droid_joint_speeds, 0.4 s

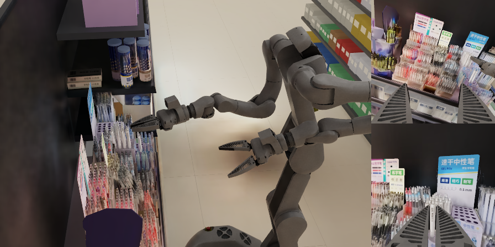R joints -72 2 -25 -120 -5 -32 -5, 659 31 329, 95 29 -5, 30 -96 2, 14. L joints 166 17 -16 -168 -36 -3 14, 316 263 302, 95 1 -32, 11 -95 28, 119. Camera 621 1561 1385, -10 -82 -56, -99 12 0

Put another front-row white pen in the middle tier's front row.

[0.17, 0.07, 0.01, 0.02, 0.00, -0.16, 0.01, 0.89, 0.00, 0.00, 0.00, 0.00, 0.00, 0.00, 0.00, 0.01]
